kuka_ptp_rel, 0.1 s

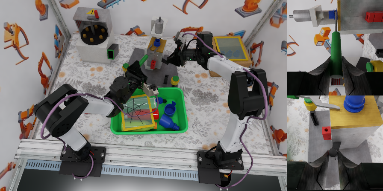R joints 14 114 80 -1 -52 -28, 462 -71 151, 31 88 -35, 94 -34 0, 17. L joints -39 93 31 62 -11 91, 380 80 197, 88 -48 -2, -1 2 -100, 20. Camera -131 35 850, 47 1 -88, 5 -100 1

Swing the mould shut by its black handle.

R: GRIP(2.1)
L: PTP_REL {A1 -0.23, A2 -0.86, A3 -0.40, A4 -0.39, A5 -0.22, A6 0.00}
L: GRIP(3.6)
